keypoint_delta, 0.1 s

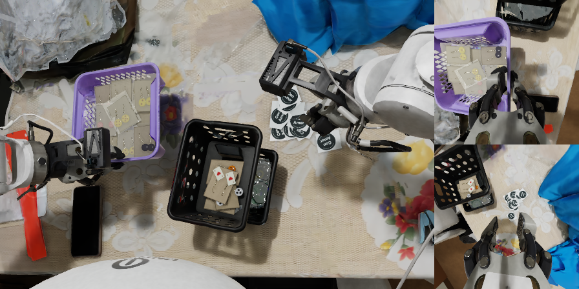R -50 667 212, -56 81 20, 46 10 88, 42. L -439 738 161, 50 85 16, 4 16 -99, 3. Camera 877, -29 93 23, 95 30 0

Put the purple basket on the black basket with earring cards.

R500500500498500496502501504 L501478501500498506501499497
